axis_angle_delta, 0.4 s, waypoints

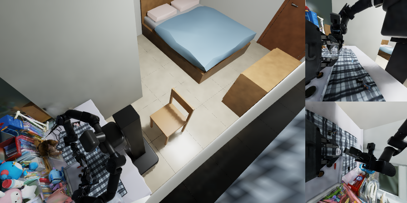R 308 -53 157, 1 91 -42, 100 -1 0, 27. L 304 5 177, -42 -85 -31, 0 34 -94, 43. Camera -88 562 1846, -31 -41 -86, -80 60 0

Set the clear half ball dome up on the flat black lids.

right rotation: 0.03 0.13 -0.99 0.1; gripper: 1.7
left position: 0.1 -1.0 -0.3; rotation: 0.78 -0.20 -0.60 0.1; gripper: 4.3
